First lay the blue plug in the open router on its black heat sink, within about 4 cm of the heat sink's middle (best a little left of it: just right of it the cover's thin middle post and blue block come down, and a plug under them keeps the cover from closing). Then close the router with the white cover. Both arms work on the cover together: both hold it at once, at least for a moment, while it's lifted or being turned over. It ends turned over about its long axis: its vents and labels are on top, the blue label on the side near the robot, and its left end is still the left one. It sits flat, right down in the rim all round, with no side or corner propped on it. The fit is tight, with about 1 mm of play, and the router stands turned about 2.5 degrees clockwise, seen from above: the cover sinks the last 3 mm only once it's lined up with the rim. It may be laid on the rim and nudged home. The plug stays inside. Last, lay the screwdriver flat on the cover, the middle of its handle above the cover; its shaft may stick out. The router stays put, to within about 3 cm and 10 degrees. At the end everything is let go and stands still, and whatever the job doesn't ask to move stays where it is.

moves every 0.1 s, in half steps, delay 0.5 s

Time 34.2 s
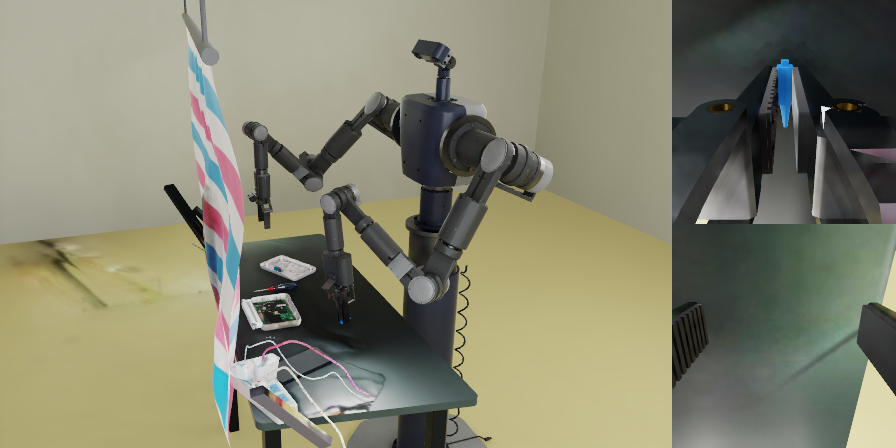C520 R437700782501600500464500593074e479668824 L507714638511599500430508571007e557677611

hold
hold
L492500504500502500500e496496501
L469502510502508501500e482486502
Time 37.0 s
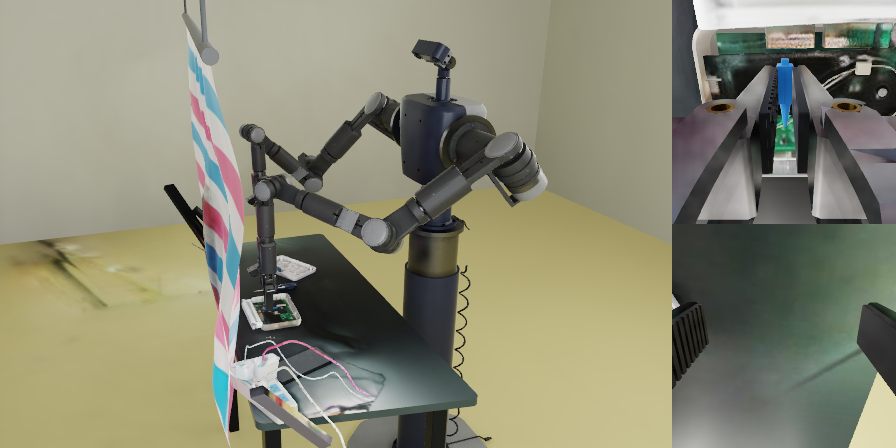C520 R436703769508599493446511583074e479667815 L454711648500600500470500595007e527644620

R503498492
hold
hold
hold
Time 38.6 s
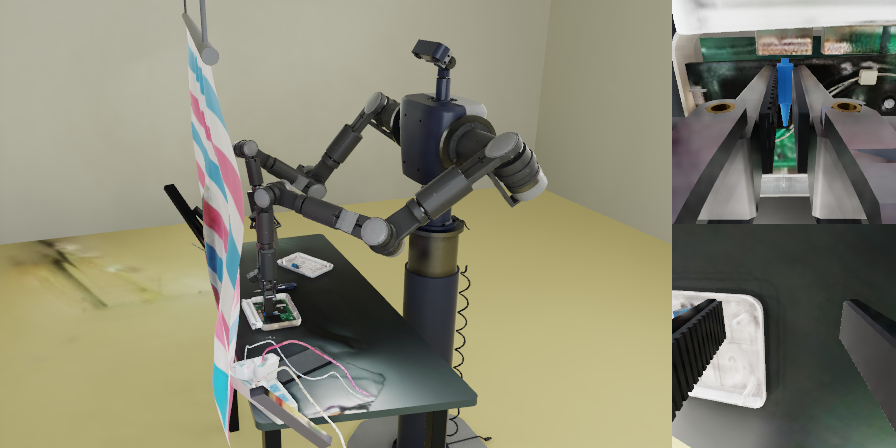C520 R445708751517597484426523563055e483671804 L453716648500600500470500595007e527643618

R523512508500500500494 L500472500502500501506e497482478
R522512510500500500490 L506474496509500505508
R522512510500500500494e511510521 L511478500518500509506
R520512509502502501490e511508523 L516484497524500511507
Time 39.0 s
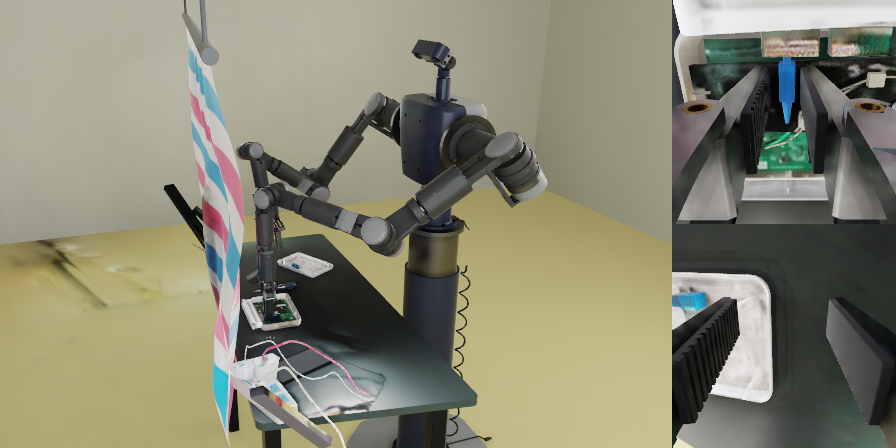C520 R450710753518597484427524564043e486674806 L454715648501600500471500596019e527642617

R519512511502500501494 L521486495526500511505
R519514507500500500493 L521488495526500511507
R517516506 L521488495526500511505
R512516502 L523488496526500511507e554540445
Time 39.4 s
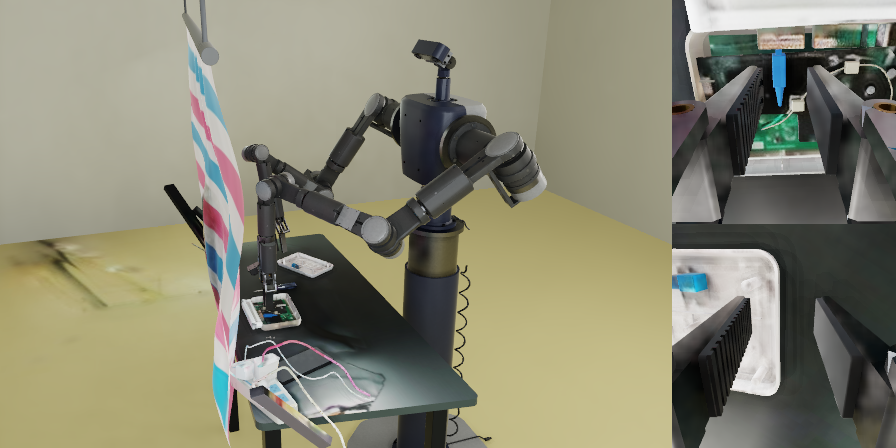C520 R454712754518597484427524564030e489677809 L454709649497600507471492595026e529643610

R506516500 L523488496526498511505e556540450
R504518499e501502515 L522488493526498511507
R505518498e500500517 L522488497526500511505
R501510503503500499479 L523488496526500511507
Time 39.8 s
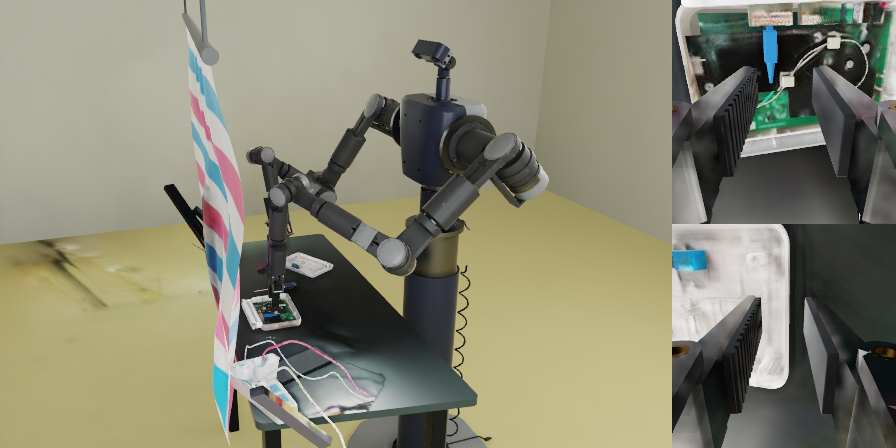C520 R458715756518597484427524564021e492679812 L459705649488596527473471592032e539652599

R501502503501500498479 L523488496526500511506
R500500500500500500491 L522488497526500510507
L522488497526500510505
L520486497526498511507
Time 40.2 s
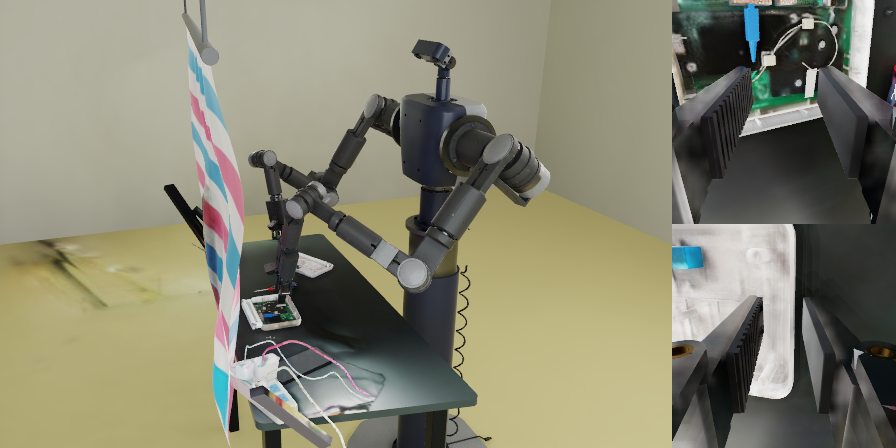C520 R459718755517597484427524564021e493680813 L463702650480587545477451584038e550661591

Re495496513 L522488497526498511506
Re493494514 L516496497513500505500
R496490505 L514494497515500505505
R499478502 L517484500524500511505
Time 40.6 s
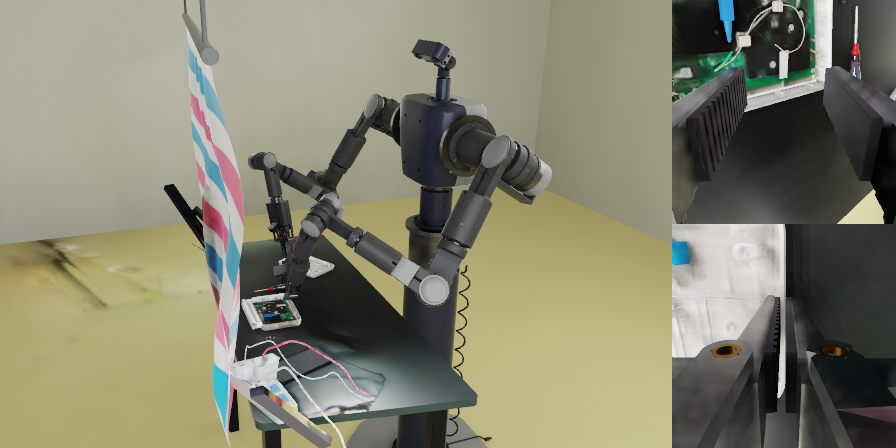C520 R459719755518597484427524564002e493680815 L467698651473574562483433573044e561668587

R499474497 L522488497526498510507
R499474496 L522488497526500510505
R498474493 L522488499526500510507
R498474489497500501499e483486505 L520488499526498510505
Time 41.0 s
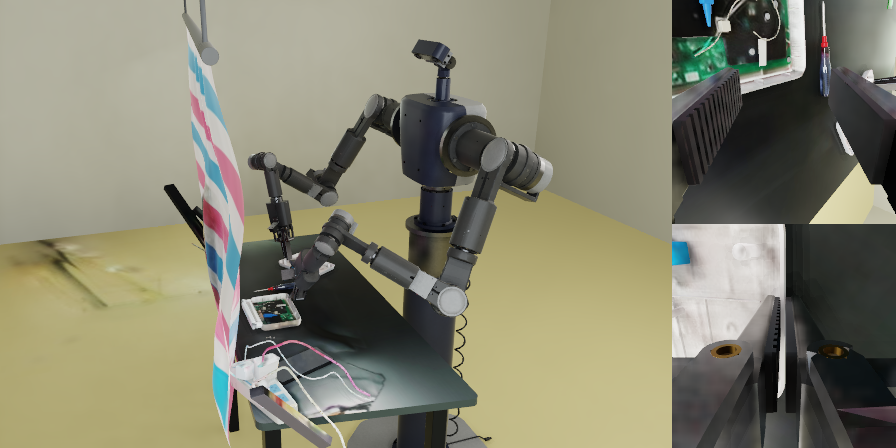C520 R460718756518597485427524564002e492679815 L470694651468562572489422562049e571674587

R498478482496500501499e483488505 L520486499526500510507
R499482480 L520488499526500510506
R500490487 L511494498515500505500
R499496496 L504502499
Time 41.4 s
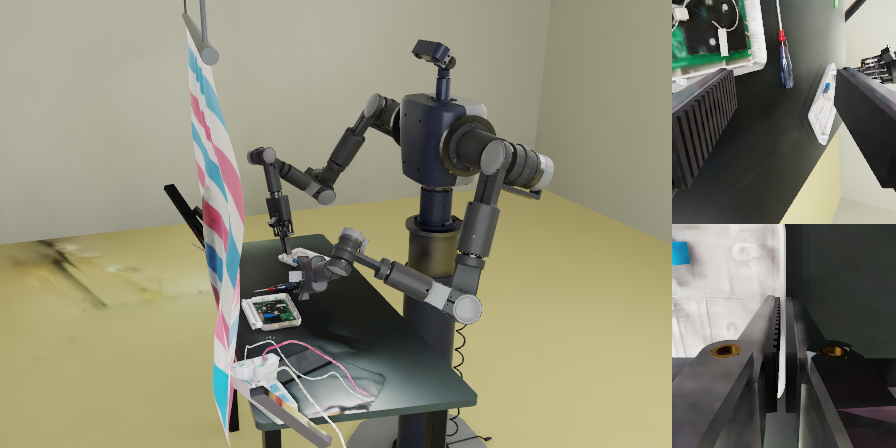C520 R459713756518597485427523565002e490678815 L474691651465543583497411545054e580680589

hold
hold
R495498460494504500499e500500483
R480486361480510501499e497492425
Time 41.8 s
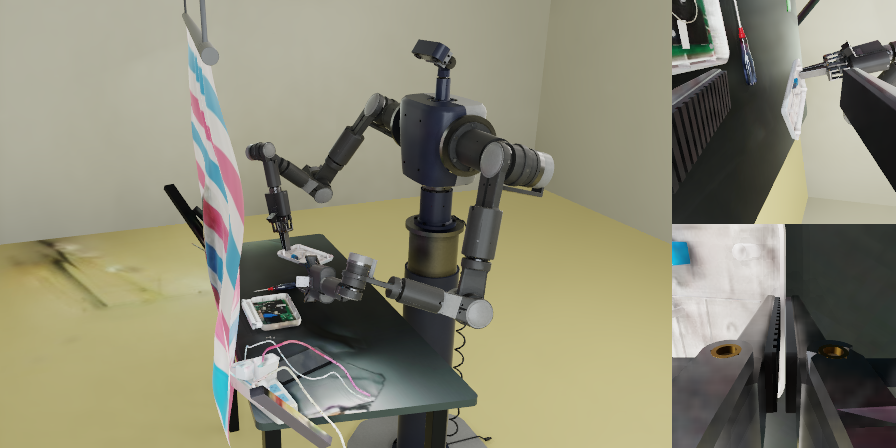C520 R459709753518597483427524564002e488676813 L478688651462526589502404529060e586684592

R474466259468512501499e498476363
R491444207464510500499e505458334
R511430228468506501499e512448345
R524444317478500501499e512458396
R519472424492498499499e505480457
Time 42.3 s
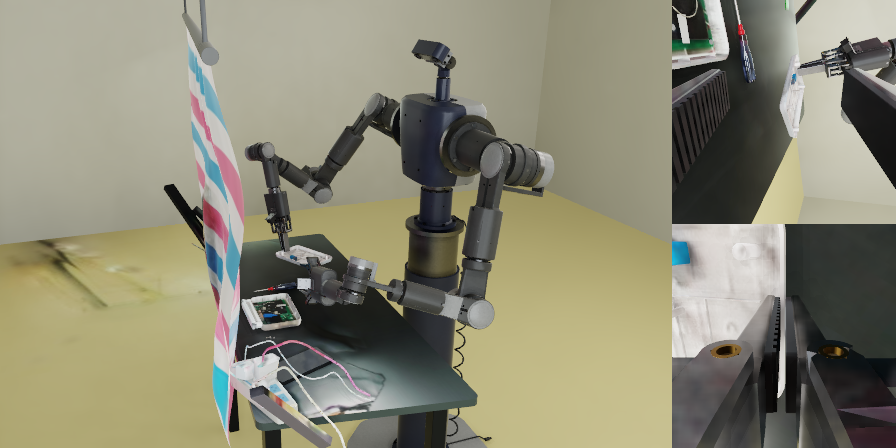C520 R456709741516596477430527566002e488674805 L478688651462526589502404529060e587684592

R506492483
hold
hold
hold
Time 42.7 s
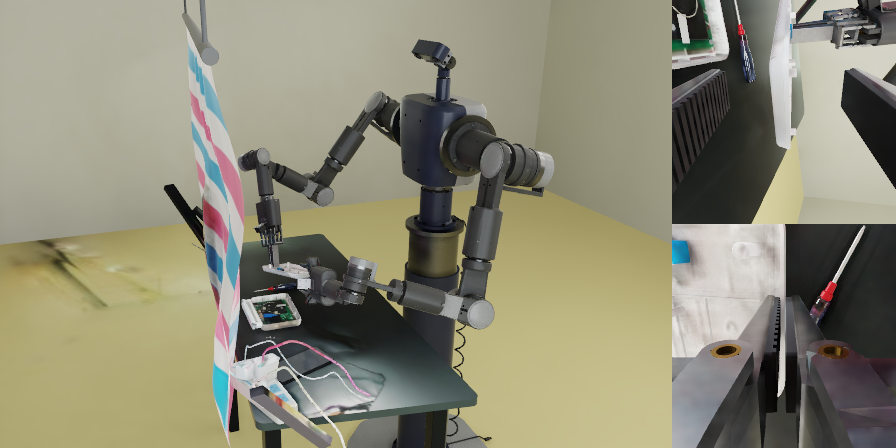C520 R456697689513588455433541561002e489668780 L478688651462526589502404529060e587684592

R500502500 L500500500500500500472
R502504501 L500500500500500500472
R503504499500502500499 L500500500500500500479
R503504499
R504504501
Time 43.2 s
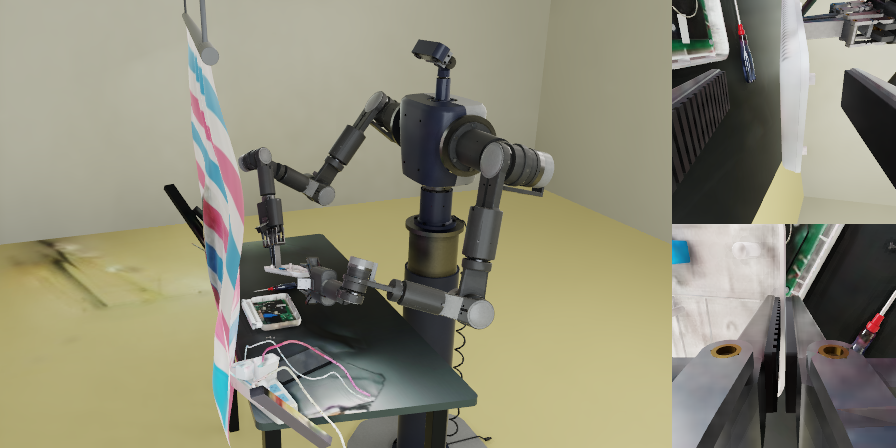C520 R456697687514588455433542561002e489666776 L478688651462526589502404529060e587684592

R502504501500502500499e493502514
R503504499e493502514
R501508504
L500500500500500500470
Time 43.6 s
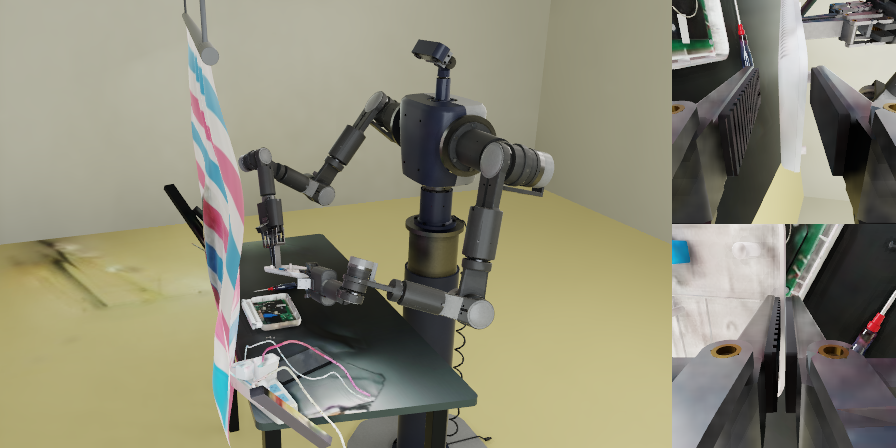C520 R457697687513588455434542562002e489666777 L478688651462526589502404529029e587684592

L500500500500500500470
L500500500500500500481
L500500500500500500486
L500500500500500500486
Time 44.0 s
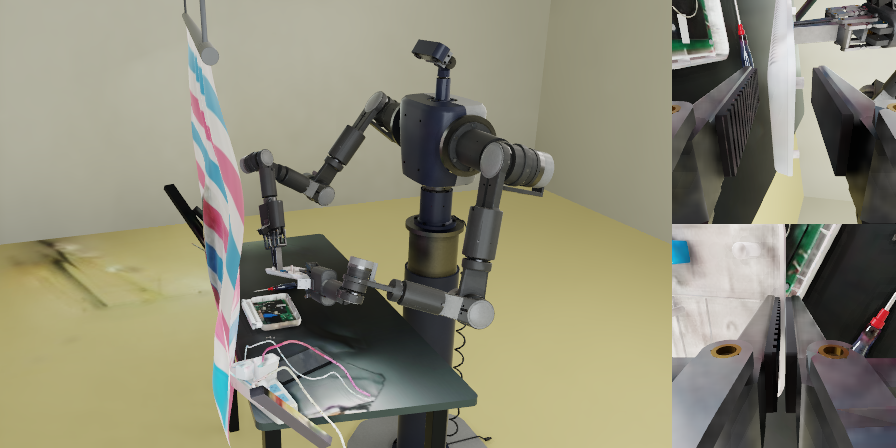C520 R457698687513588455434542563002e489667778 L478688651462526589502404529024e587684592

L500500500500500500486
hold
hold
hold
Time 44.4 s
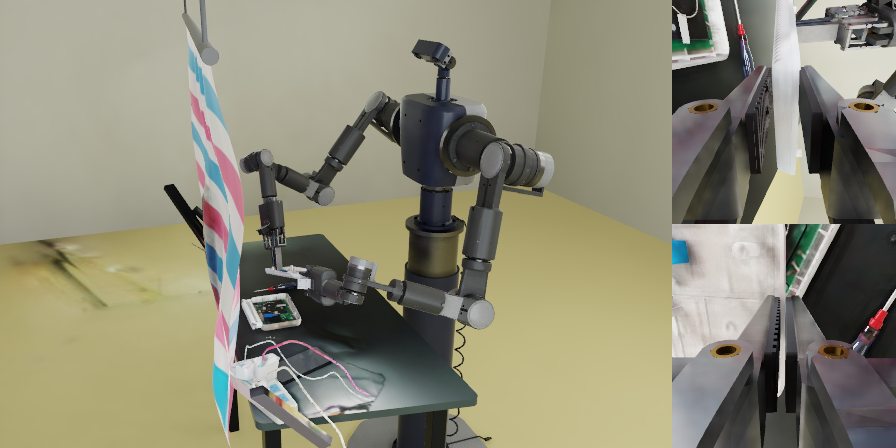C520 R457698687513588455434542563002e489667778 L478688651462526589502404529014e587684592

hold
hold
hold
R500500500499500497517
R500500500499500497517
R501500498500500500514
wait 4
R498490506
R497480509
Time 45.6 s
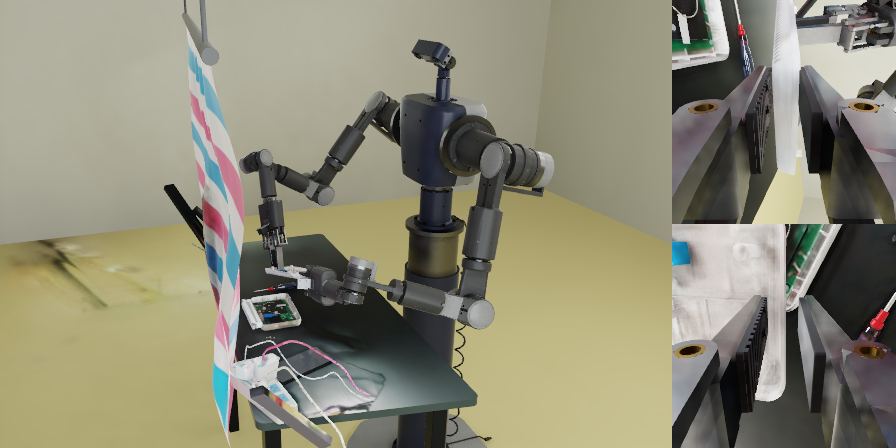C520 R457698687513588454434542562017e489667778 L478688651462526589502404529014e587684592

R494478511502504501506
R493478514503506499506
R491478514508514496505
R484482514513522494500
R485480512513522492500
R487480512513524492500e478470490
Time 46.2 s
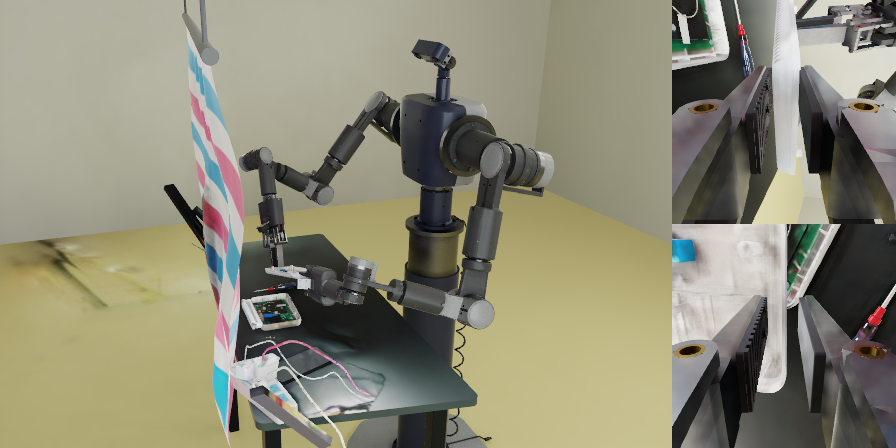C520 R457696688513588455435542563018e488666778 L478688651462526589502404529014e587684592

R492488505508512496500e484482498
R495496502
hold
hold
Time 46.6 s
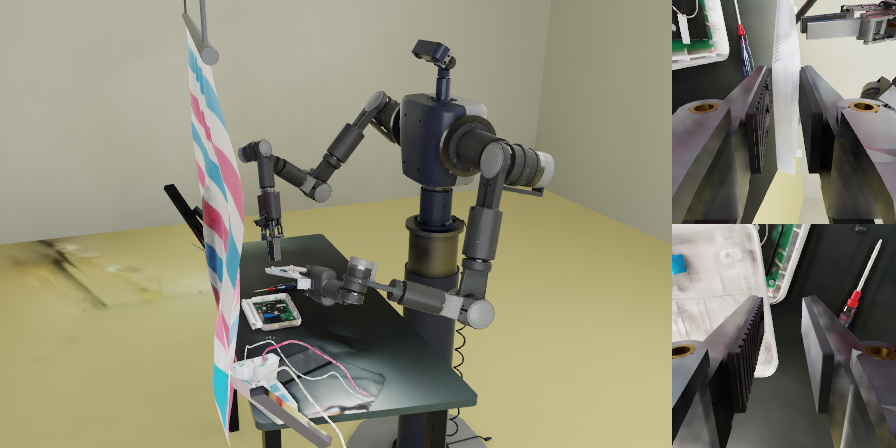C520 R454692693511591461447539575021e485662776 L478688651462526589502404529014e587684592

hold
R484522515507510498500e497502508
R454560549518530492500e490504522
R451568559519532490500e488504528
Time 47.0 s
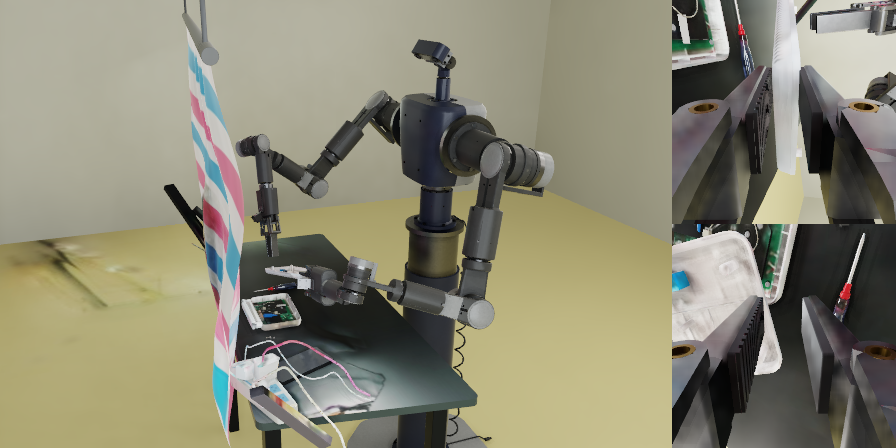C520 R453690692511592463452538579021e483660776 L478688651462526589502404529014e587684592

R475536534510514495500e494502517
R494508511
hold
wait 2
R500500500500500500540 L500500500489506526490
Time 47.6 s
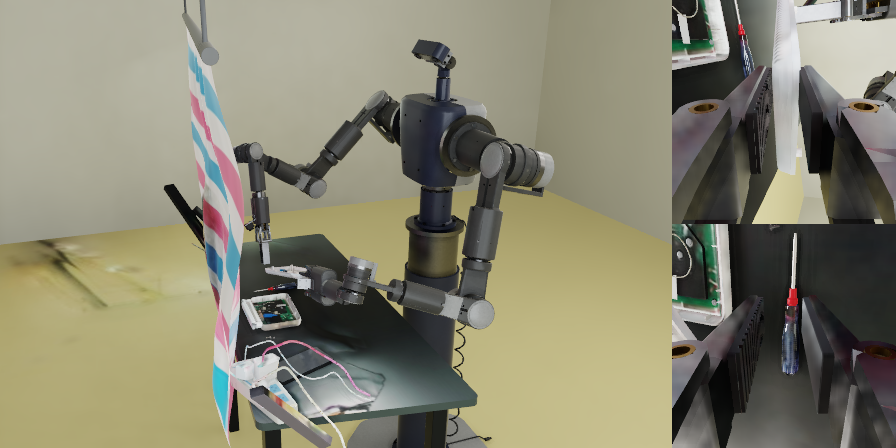C520 R446700701510595471468531590021e482660779 L478688651462526589502404529014e587684592

R500500500500500500540 L500500500477514553490
R500500500500500500540 L500500500471520568490
R500500500500500500523 L500500500468524578490
R500500500500500500511 L498500499465522579490
L498500499465522579490
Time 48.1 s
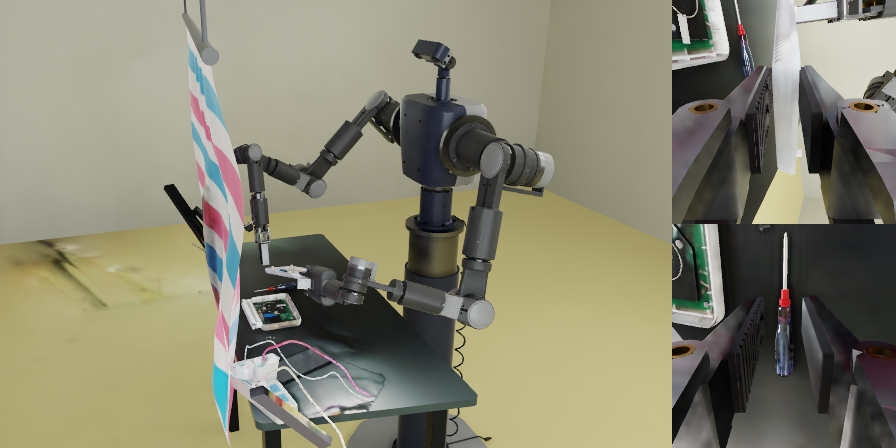C520 R446700701510595471468531590032e482660779 L478688651462526589512406533014e586684592

L500498500465524579490
L499500502465524579490
L499500502467524580490
L500498500467522580490
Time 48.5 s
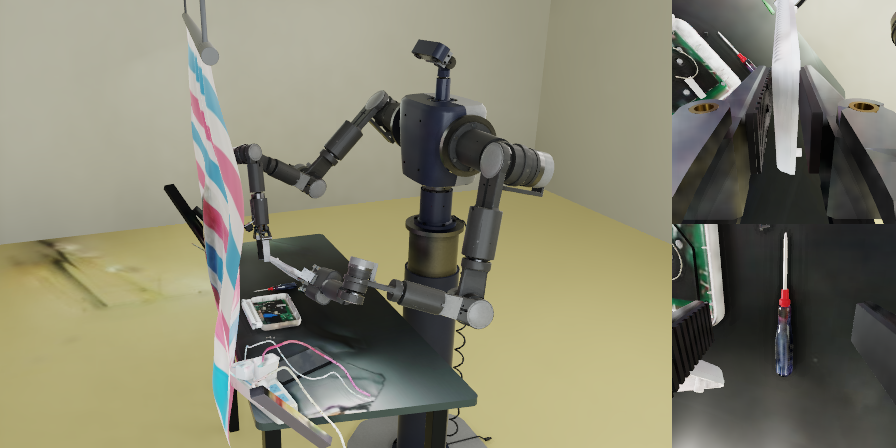C520 R446700701510595471468531590072e482660779 L478689651462526589566440546014e586684593

L500500500465522579490
L500500500465524579490
L500500500467524580490
L500500500467522580490
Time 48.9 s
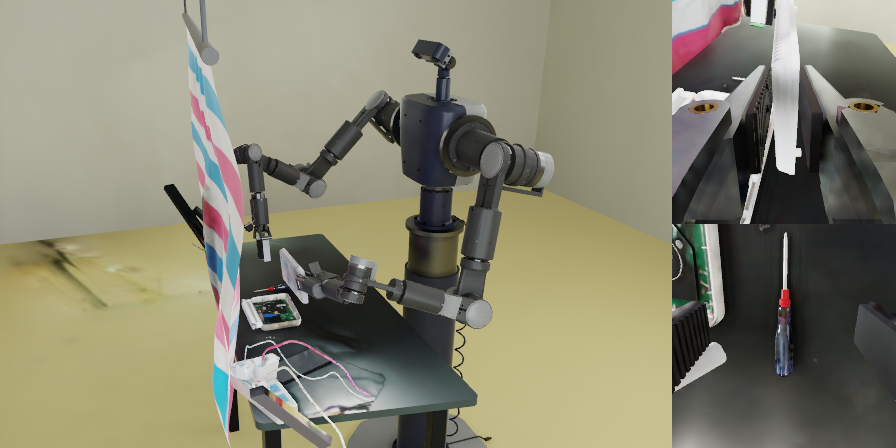C520 R446700701510595471468531590072e482660779 L477688651462526589593514535014e586685595

L500500500466522577490
L500498500465524579490
L500498500473518563490e494502511
L498500499482512544490e495504513
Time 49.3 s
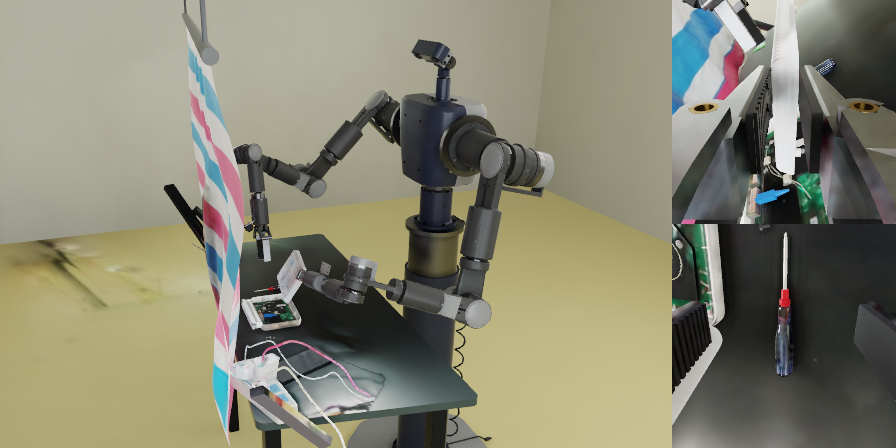C520 R446700701510595471468531590072e482660779 L477688651462526589573568511014e586685595

L498500499491506524490
hold
hold
hold
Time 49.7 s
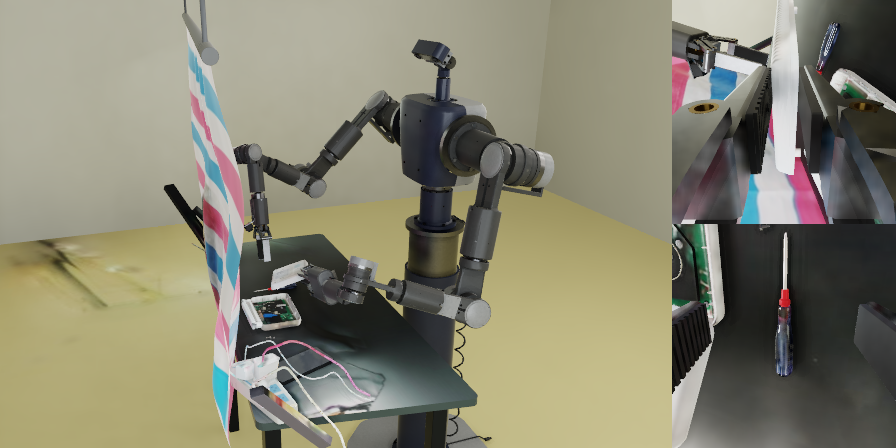C520 R446700701510595471468531590072e482660779 L477688651462527589524595482014e585685596

hold
L497508497497496501490e508502496
L486528484492486504490e530506494
L480548472487478506490e555512490
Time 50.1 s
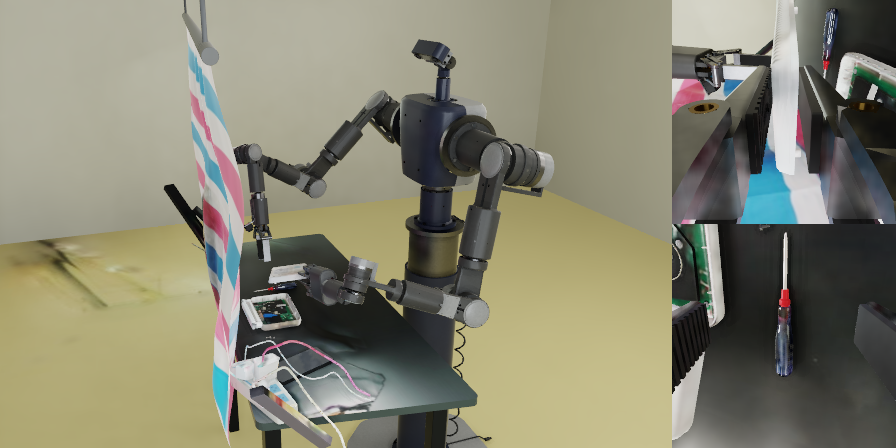C520 R446700701510595471468531590072e482660779 L477687651462526589513597477014e586686597

L484554467484474509490e566512488
L492546469484478509490e565510490
L502530482489488507490e545506493
L506514496e520502497
L502504501
hold
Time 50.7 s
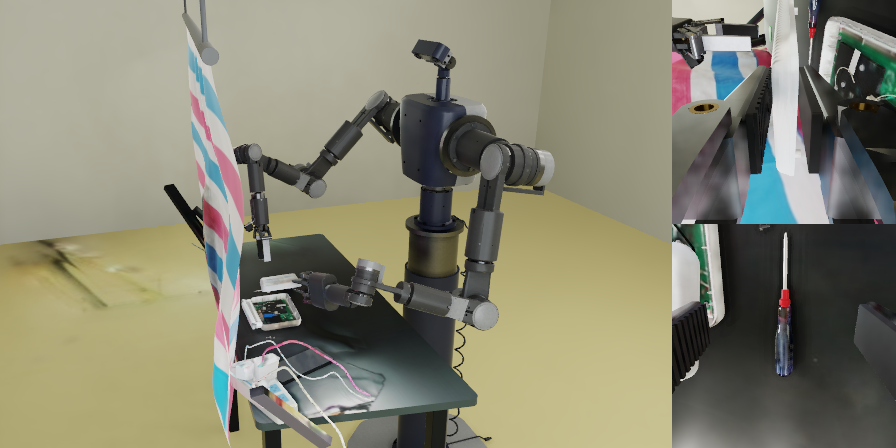C520 R446700701510595471468531590072e482660779 L472694645446530579512595472014e593687596

hold
hold
L501504503e504500501
L499510508498498499490e504500499
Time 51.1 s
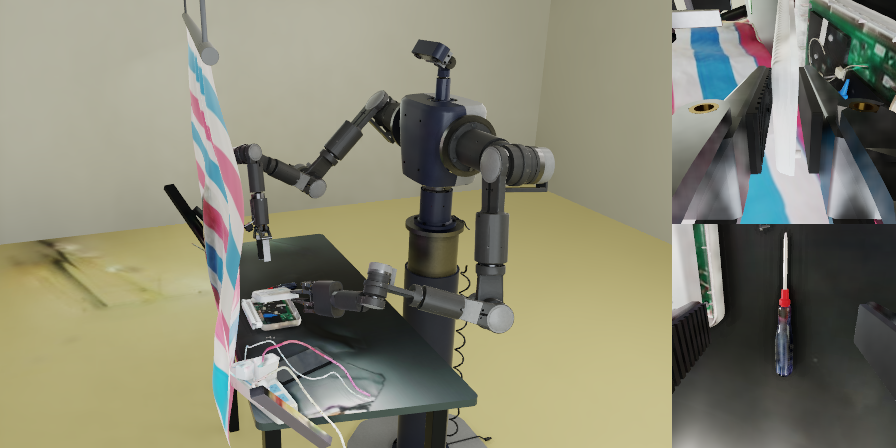C520 R446700701510595471468531590072e482660779 L472698643442532575510594468014e600688595

L498512510496498501490e505500498
L502508507e503500499
hold
hold
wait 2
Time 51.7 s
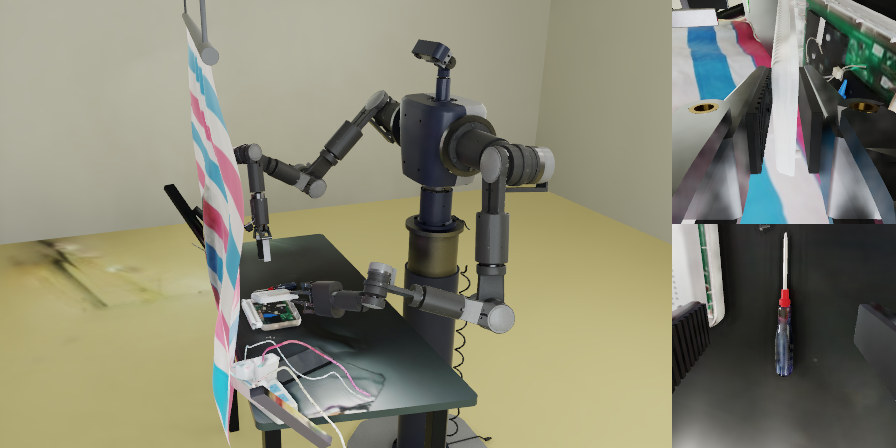C520 R446700701510595471468531590072e482660779 L472700644441533573510594466014e600689595

R509506499502500501500
R517512500506500502500
R521514501508500503492
R522516499508500503492
R522516499508500503489 L500500500500500500514e501494485
R523514500508500503500 Le502492484
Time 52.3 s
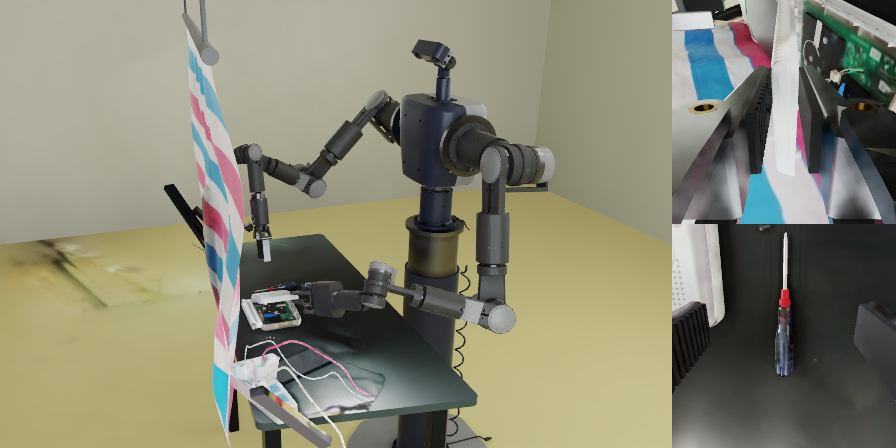C520 R446700702510595472468530590072e482660779 L472700644441533573510593466014e601689595

R522514499508498503493 L502500501503502499513
R522514499506498502495 L499494504506500500505
R522514499506500502492 L494500504500506494514
R521516501508500503500 L495504507495516485514
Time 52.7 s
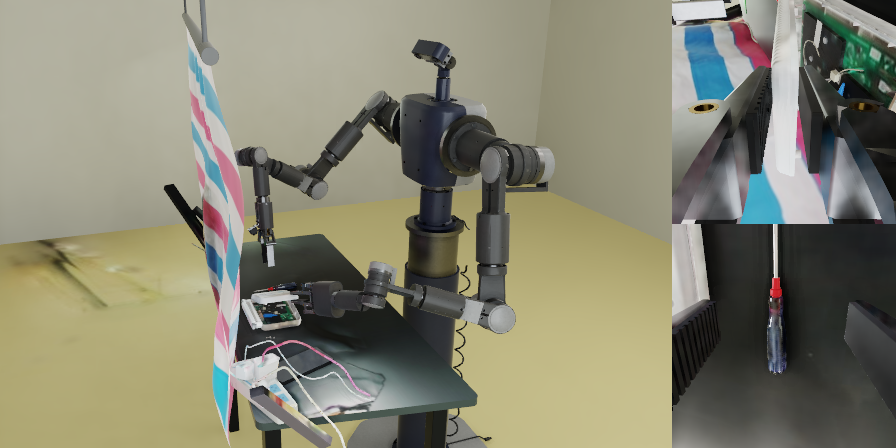C520 R450704702507597478468524592062e484662778 L471700644441533573510594466015e601688595

R521516501508500503492e500500500 L492506504491520484514
R522514499508500503500e499498502 L491512501488520485507
R518514502508500503493 L492514499486520486505
R521514501508500503500 L496514499484520486500
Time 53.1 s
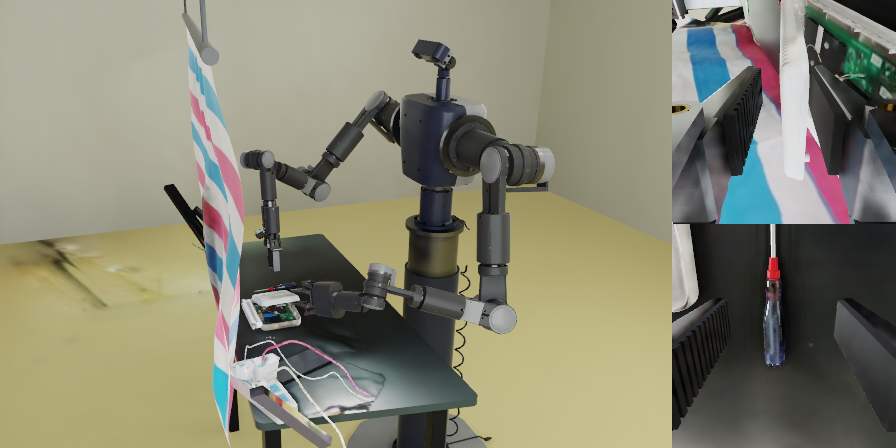C520 R454707703506598483467518593054e486663777 L472701645443534575512594467029e598686592

R521514501508498503492 L495512502483520488500
R522514499508498503495 L494512504483520489500
R520516499506500502494 L495514502482512491500e454462479
R518518498504500499500 L494514500481502493500e475472482
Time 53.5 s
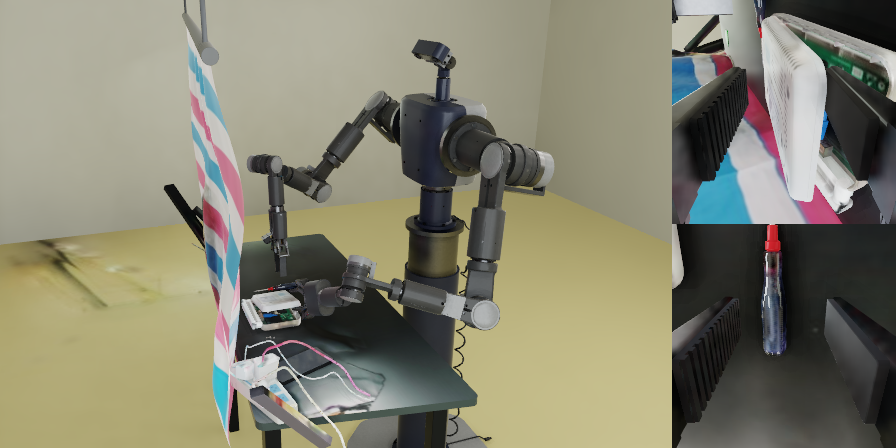C520 R458710703503599488467512594044e487664777 L472704646460546579517589457042e585680585

R511518500e496498505 L501512496487500495500
R507516498e492498510 L502502494
R502516501 L503502492
R499518502 L503502492
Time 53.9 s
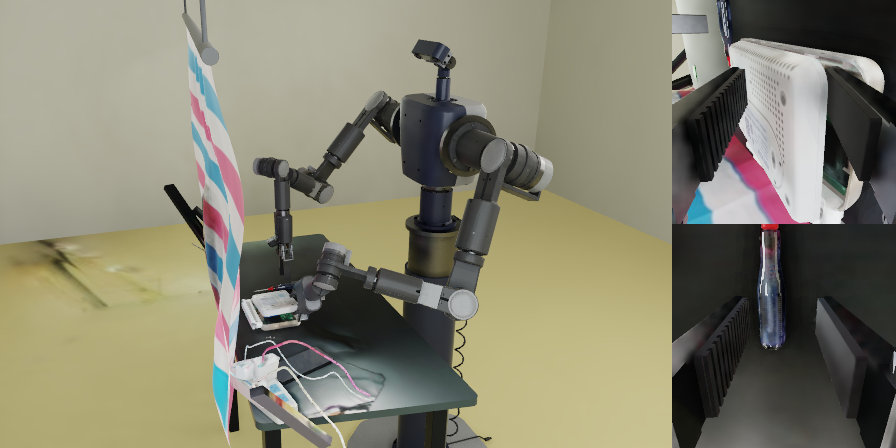C520 R462713703501600493467507594036e488664775 L471708647475560576519580443042e574672582

R501518503502500501491 L503500491
R502518501502500501491 L503498491
R500510500500500500478 L502496490
R502502501500500500485 L502494490
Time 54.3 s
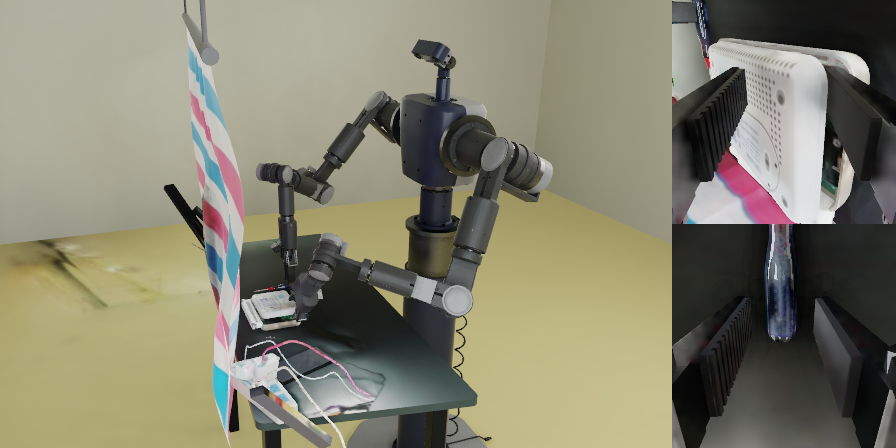C520 R464716702502600494467506594034e489665776 L471710646476565572521576438042e571670580

R500500500500500500492 L503490491
R500502500500500500494e488492509 L503486491
R500500500500500500494e487492508 L501484492
R495500502502500501494 L501484492
